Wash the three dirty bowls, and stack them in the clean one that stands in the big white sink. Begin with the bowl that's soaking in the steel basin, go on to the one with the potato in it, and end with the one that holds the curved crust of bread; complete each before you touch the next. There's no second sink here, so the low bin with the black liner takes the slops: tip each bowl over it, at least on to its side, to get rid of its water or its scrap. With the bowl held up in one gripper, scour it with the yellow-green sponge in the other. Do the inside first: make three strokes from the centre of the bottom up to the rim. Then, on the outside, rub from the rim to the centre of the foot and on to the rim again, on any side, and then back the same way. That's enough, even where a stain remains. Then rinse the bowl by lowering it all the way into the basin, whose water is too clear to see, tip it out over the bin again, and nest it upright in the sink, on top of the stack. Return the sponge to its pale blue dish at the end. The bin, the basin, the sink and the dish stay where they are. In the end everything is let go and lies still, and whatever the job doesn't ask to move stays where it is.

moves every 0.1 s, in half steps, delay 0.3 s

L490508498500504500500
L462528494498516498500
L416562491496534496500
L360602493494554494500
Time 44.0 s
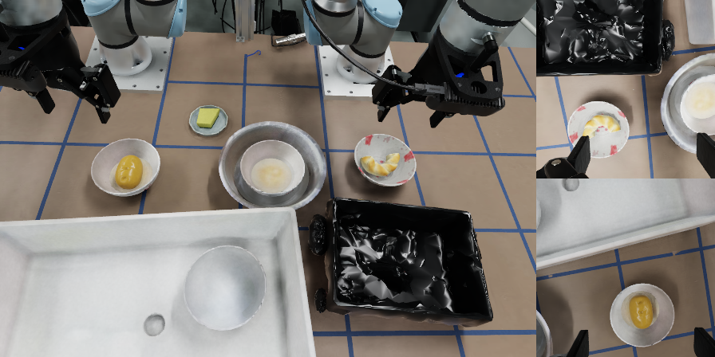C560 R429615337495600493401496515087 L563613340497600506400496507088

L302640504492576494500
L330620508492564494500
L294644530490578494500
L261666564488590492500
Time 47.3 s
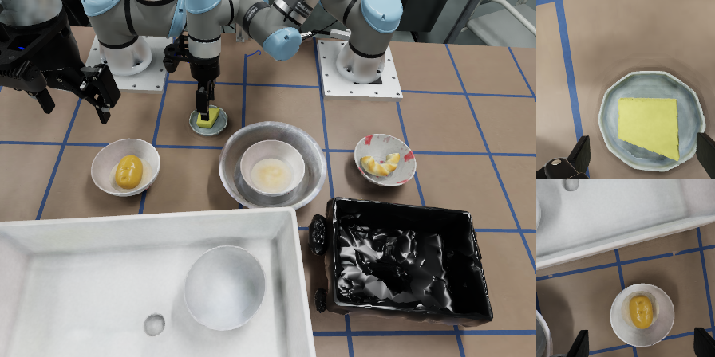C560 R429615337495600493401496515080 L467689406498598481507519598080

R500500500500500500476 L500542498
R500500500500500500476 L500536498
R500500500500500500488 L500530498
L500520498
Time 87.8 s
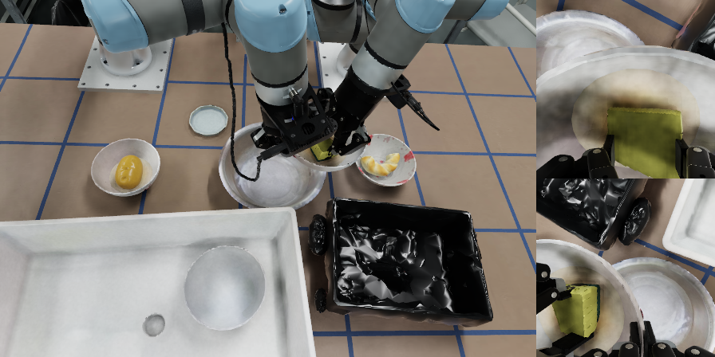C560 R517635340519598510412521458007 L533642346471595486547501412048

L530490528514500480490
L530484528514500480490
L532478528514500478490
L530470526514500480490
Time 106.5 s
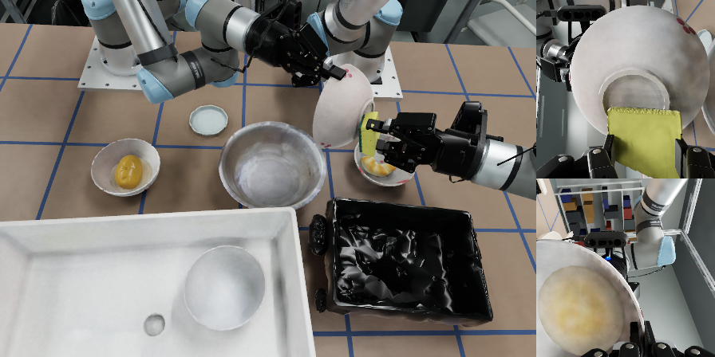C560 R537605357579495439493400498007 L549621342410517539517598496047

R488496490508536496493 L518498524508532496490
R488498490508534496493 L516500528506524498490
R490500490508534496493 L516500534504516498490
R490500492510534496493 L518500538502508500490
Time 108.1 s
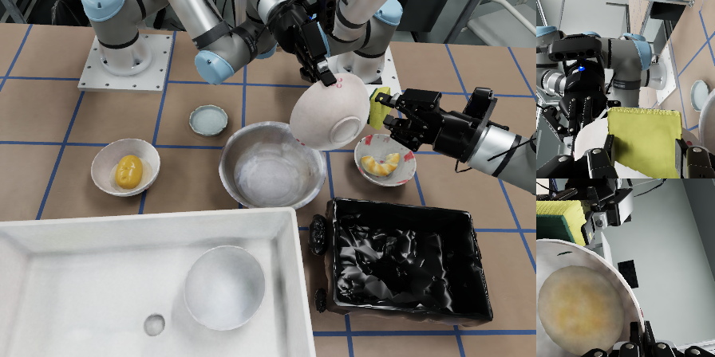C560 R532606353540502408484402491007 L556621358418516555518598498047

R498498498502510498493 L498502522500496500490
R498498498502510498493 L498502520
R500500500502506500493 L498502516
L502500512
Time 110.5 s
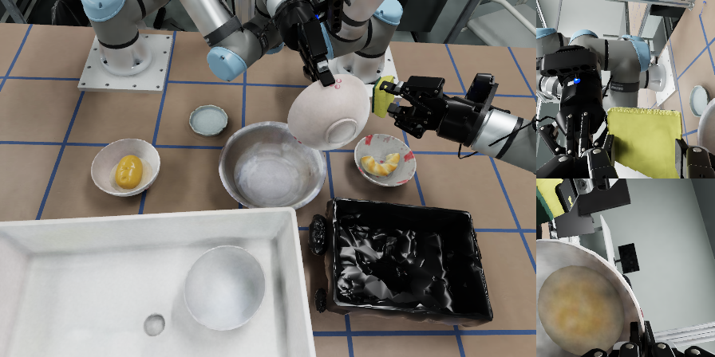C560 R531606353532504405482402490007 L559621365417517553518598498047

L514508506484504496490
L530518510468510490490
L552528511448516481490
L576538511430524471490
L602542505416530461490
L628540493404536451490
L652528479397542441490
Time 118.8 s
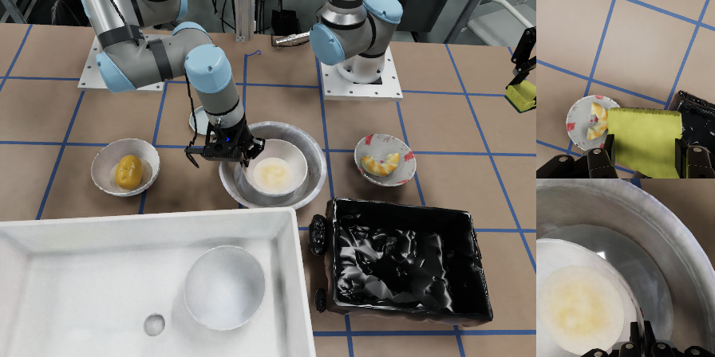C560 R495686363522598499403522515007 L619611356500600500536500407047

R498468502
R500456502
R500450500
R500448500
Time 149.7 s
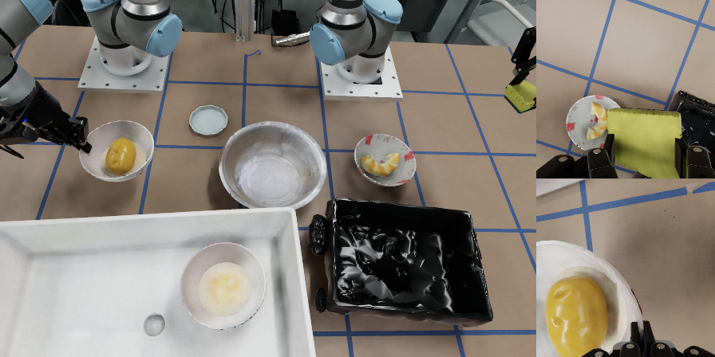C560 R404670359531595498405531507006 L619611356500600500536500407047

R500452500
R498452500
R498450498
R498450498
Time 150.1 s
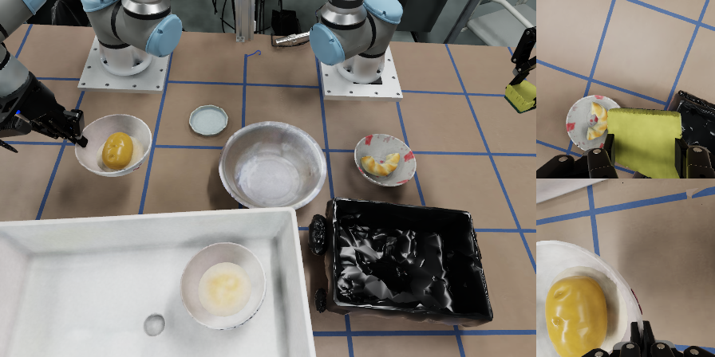C560 R404664359531595498405531507006 L619611356500600500536500407048

R498448498
R500452498
R500464500
R500476500
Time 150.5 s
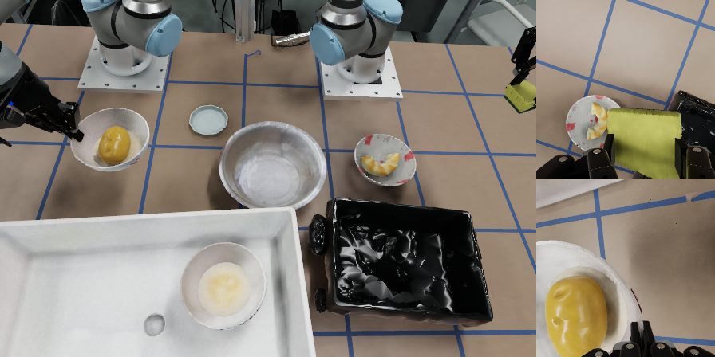C560 R404659359531595498405531507006 L619611356500600500536500407048

R500486500
R498492500
R498494498
R498496498
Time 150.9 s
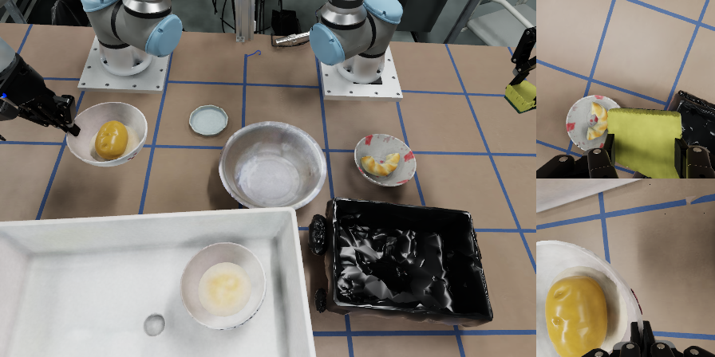C560 R404654359531595498405531507006 L619611356500600500536500407047

hold
hold
hold
hold
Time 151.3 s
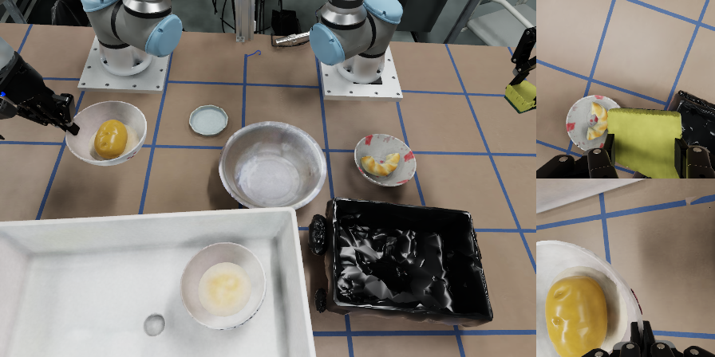C560 R404654359531595498405531507006 L619611356500600500536500407047

R502498494
R508490478
R518476450
R533464416502500502494
R555450379502500504494
R583442347504500506493
R616436319502498506494
R656436296502498506493
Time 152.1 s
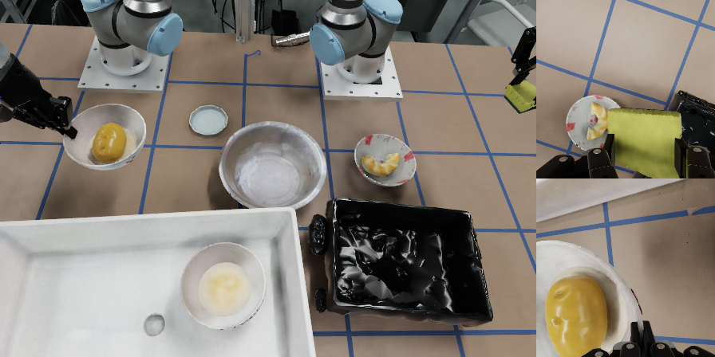C560 R406651354531595497405531507006 L619611356500600500536500407047

R634454339
R670458332502500504494
R710466330500500504494
R677476366
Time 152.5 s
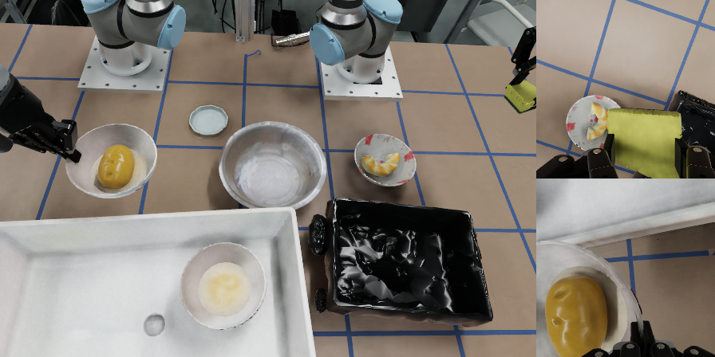C560 R418643333528596498404528507006 L619611356500600500536500407047

R725482362
R773490369
R727494400
R775502407
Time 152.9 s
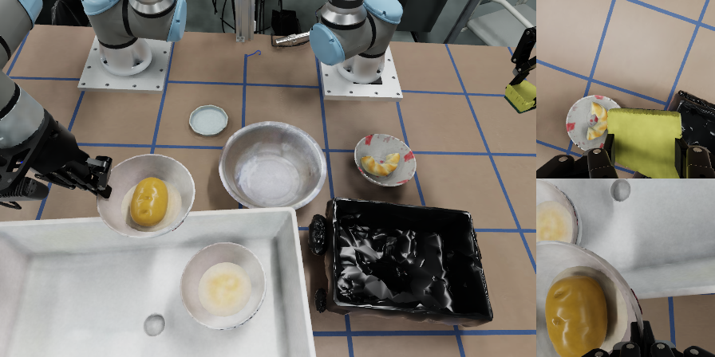C560 R439638313527596499404527507006 L619611356500600500536500407047

R707506440
R758514449498500500494
R698514468
R752520480
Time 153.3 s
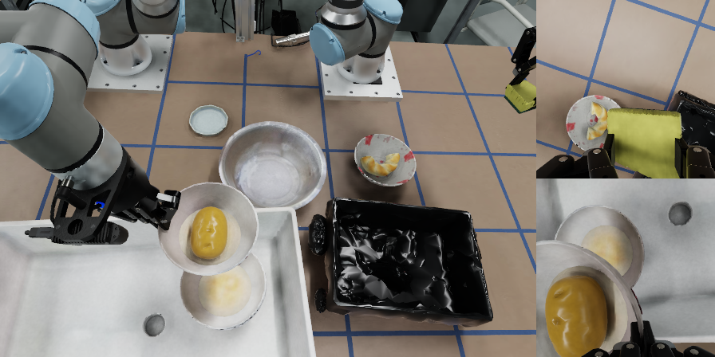C560 R468637299526596498404526507006 L619611356500600500536500407048

R794528499498502498493
R744524504
R770532525
R698526526
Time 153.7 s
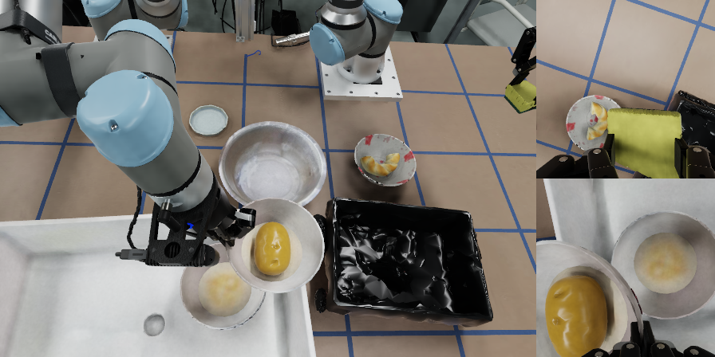C560 R495638294526596498404526506006 L619611356500600500536500407047

R718532542500500498494
R725536558500500496494
R727540570
R707538572
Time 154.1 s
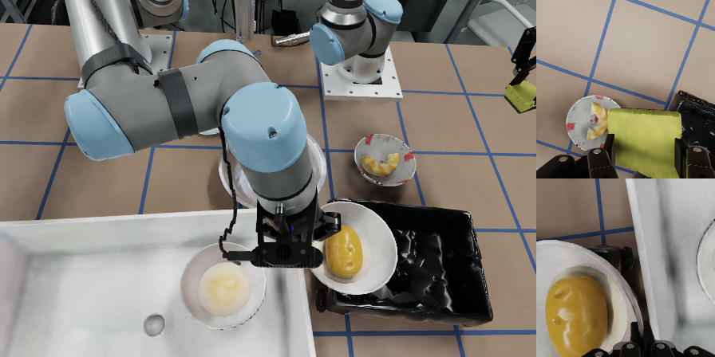C560 R525641296527596497404527507006 L619611356500600500536500407047

R661532560
R606522543
R562516527
R532510516
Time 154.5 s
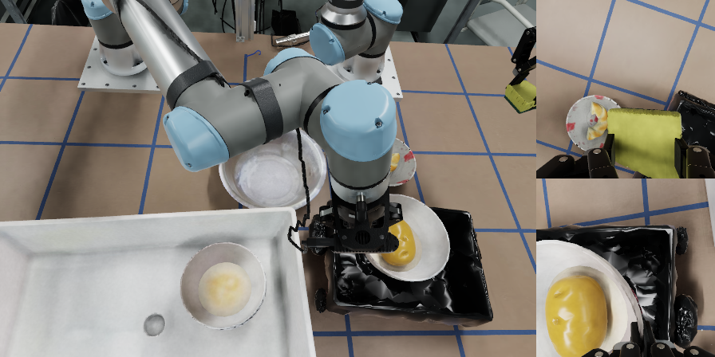C560 R551645302528596497404529507006 L619611356500600500536500407047

R516506508
R508506506
R504504504
R504504502
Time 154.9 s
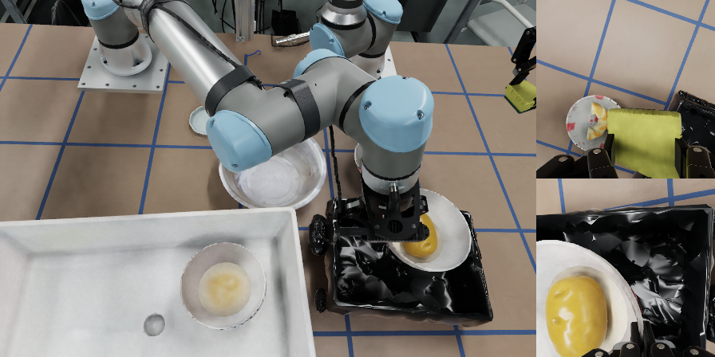C560 R561647306529596497405529507006 L619611356500600500536500407047

R502504502
R502504502
R502504502
R502504502
R502504502
R502504502
R502504502
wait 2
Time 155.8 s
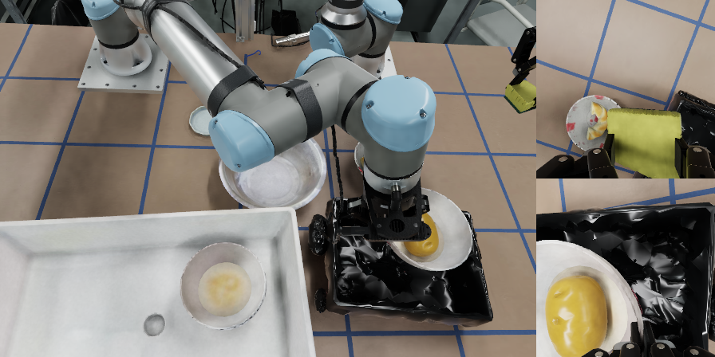C560 R561647307529596497404529507006 L619611356500600500536500407047

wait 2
R500492490490494506494
R498484480478490514494
R498484478476488514494
R500478472468486518494
R500474468464484522494
R500476472470486518494
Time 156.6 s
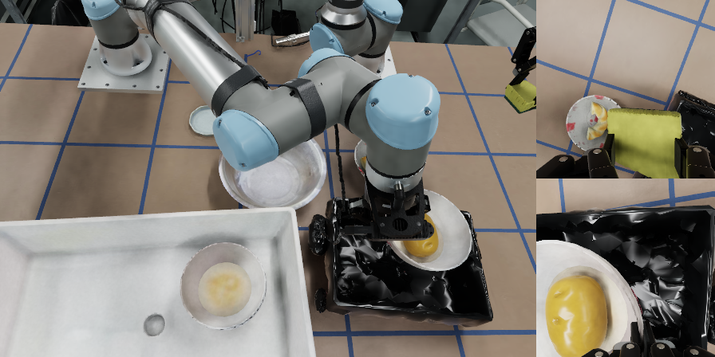C560 R562647306526596494404527504006 L619611356500600500536500407047

R500472470466484522494
R502470470462482524494
R502474476468484520494
R502472474464482522494
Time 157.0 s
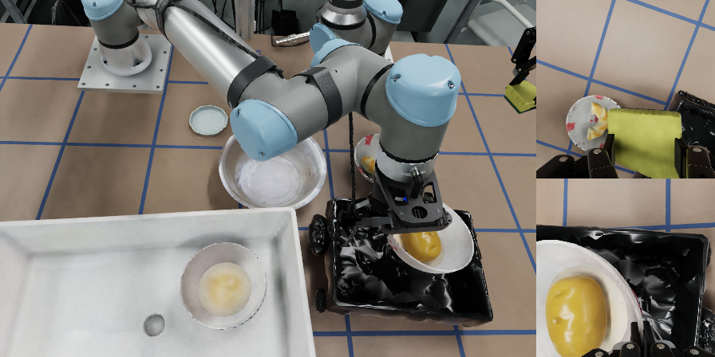C560 R561644303519597483402519495006 L619611356500600500536500407047

R504468472462482524494
R504466470456480528494
R506464470454478530494
R506464470452478532494
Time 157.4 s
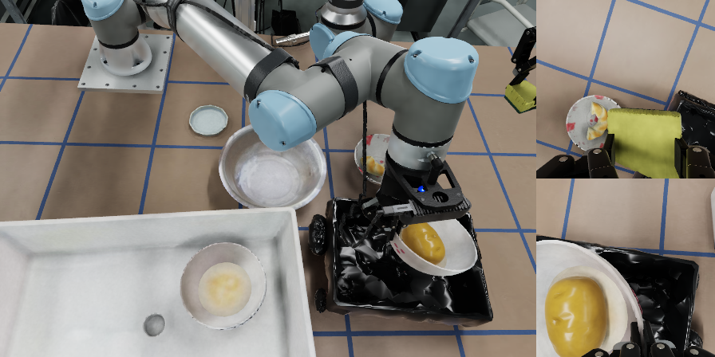C560 R562641299512595470401508486006 L619611356500600500536500407047

R508462472450476532494
R508462474450476534494
R510460476448476535494
R510458480448476535494
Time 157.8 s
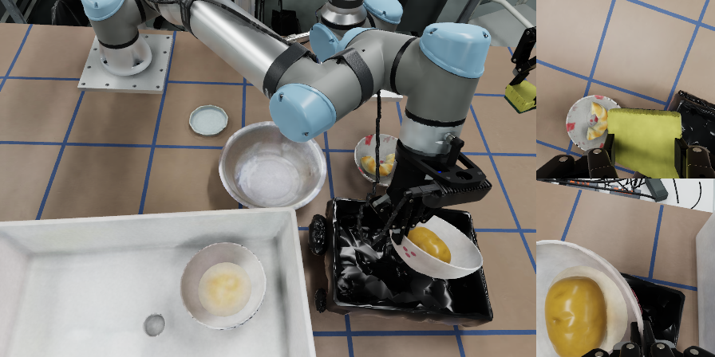C560 R562637296504588453403493478006 L619611356500600500536500407047

R510458482448476533494
R512460486448476533494
R512460488450476532494
R512462492450478532494
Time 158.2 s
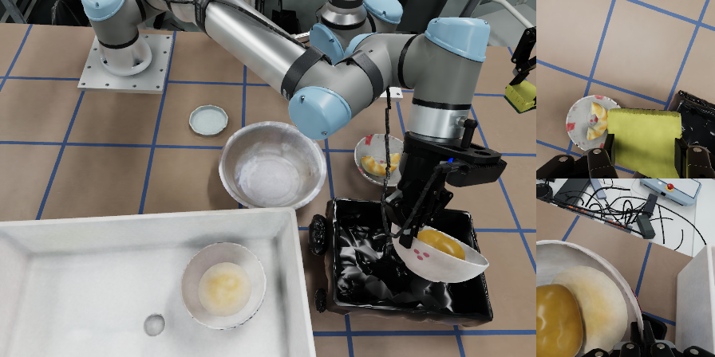C560 R564633293498577436408474471006 L619611356500600500536500407047

R514466496450478534494
R514470498448478535494
R514470502448478535494
R514474504448476535494
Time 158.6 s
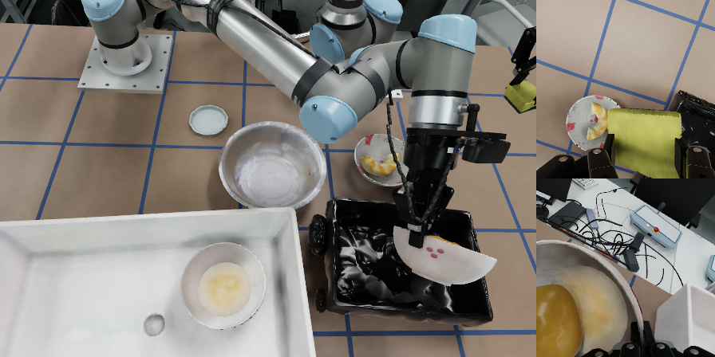C560 R565628291496561421416455470006 L619611356500600500536500407047

R516476508448476535494
R516478510450476534494
R516480514450478534494
R514482514454480530494
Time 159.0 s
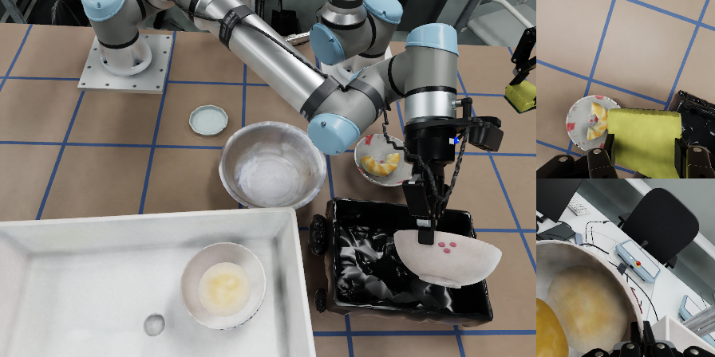C560 R568624290498542409426438473006 L619611356500600500536500407047

R512486514460482526494
R510486512464486522494
R508488512470488518494
R508490510474488516494
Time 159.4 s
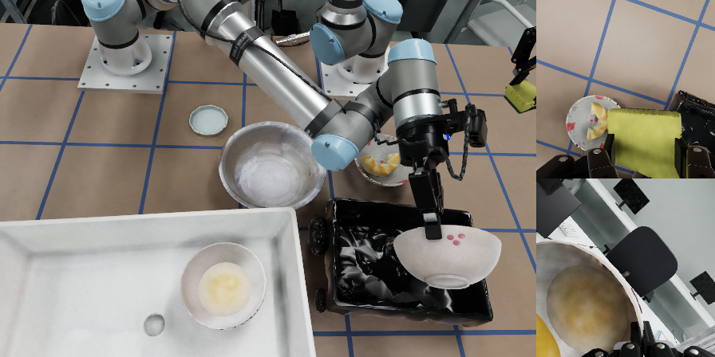C560 R570622292503522403438424481006 L619611356500600500536500407047

R508492510478490514494
R506492508480490512494
R506494508482492512494
R506494506482492510494
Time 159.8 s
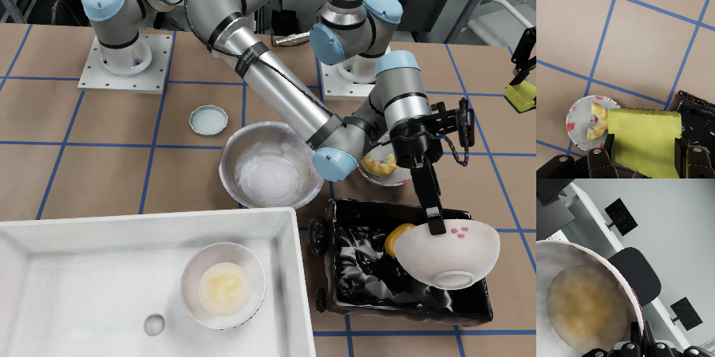C560 R571620293507510401446417488006 L619611356500600500536500407047

R504494504484492510494
R502496504488494508494
R502496502488494508494
R502496504488494508494
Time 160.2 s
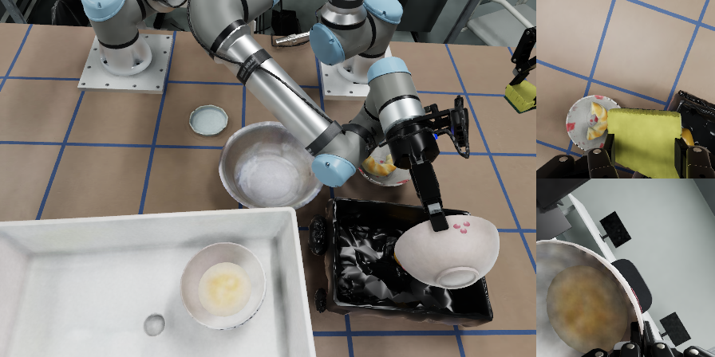C560 R572620294510502401451413493006 L619611356500600500536500407047

R504498504486494508494
R504498504486494508494
R504498504486494510494
R504496504484494510494
